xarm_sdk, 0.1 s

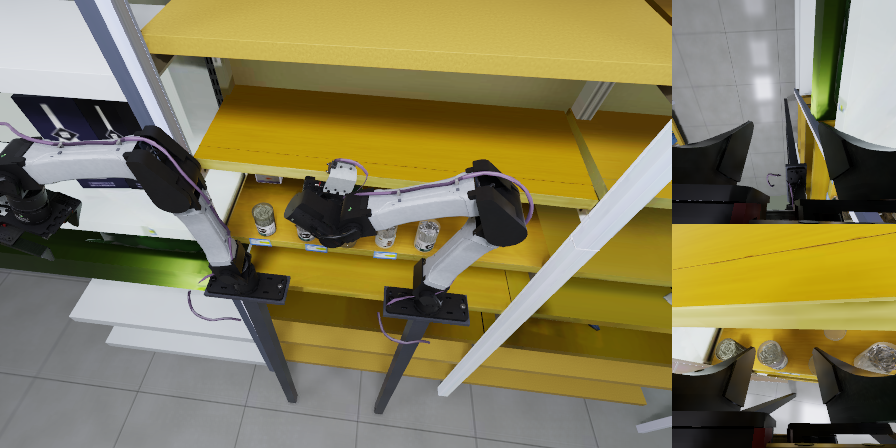R 162 42 191, 95 17 -26, 11 -97 -23, 78. L -35 610 201, 6 47 -88, 100 -5 4, 87. Camera -421 -54 841, 61 8 -79, 12 -99 0
right.set_servo_cartesian([161.5, 42.4, 190.7, -138.8, -69.4, -33.0])
right.set_gripper_position(763)
left.set_servo_cartesian([-35.0, 609.9, 200.8, 177.4, -28.1, 88.3])
left.set_gripper_position(850)

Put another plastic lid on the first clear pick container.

right.set_servo_cartesian([150.6, 6.3, 188.1, -147.2, -65.1, -23.8])
left.set_servo_cartesian([-32.3, 581.6, 222.4, 180.3, -33.8, 90.2])
